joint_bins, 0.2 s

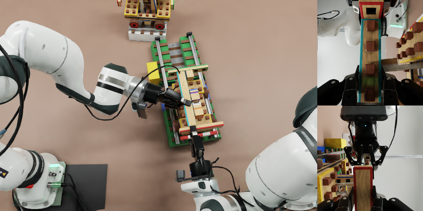R joints 70 23 43 -141 -85 71 71, 121 -98 212, 99 16 0, 0 1 100, 32. L joints -28 26 -23 -131 -113 109 -109, 219 -82 213, -34 -94 2, -1 -2 -100, 32. Camera -93 19 1035, 35 1 -94, 0 -100 -1

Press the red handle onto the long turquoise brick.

129 129 128 128 128 127 128 0 129 128 128 128 128 128 128 0
